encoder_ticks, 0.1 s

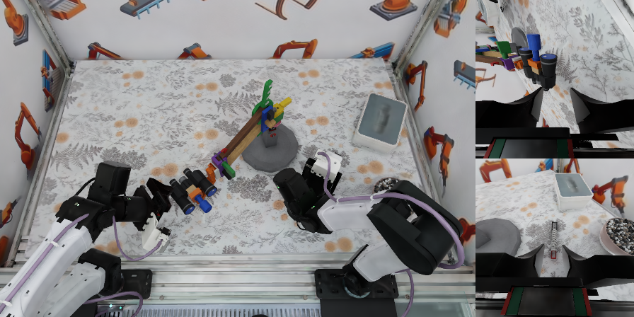R joints 44 84 21 17 71 43, 284 -251 64, 81 -53 -23, -54 -84 4, 40. L joints -18 42 28 -43 31 113, 186 175 104, 27 -66 -71, -54 50 -67, 60. Camera -177 -3 948, 50 -1 -87, 0 -100 1
2545,2999,2283,2242,2853,2537,40,1839,2531,2362,1564,2399,3337,60

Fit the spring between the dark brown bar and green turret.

2545,2999,2283,2242,2853,2537,40,1841,2515,2348,1617,2424,3370,60
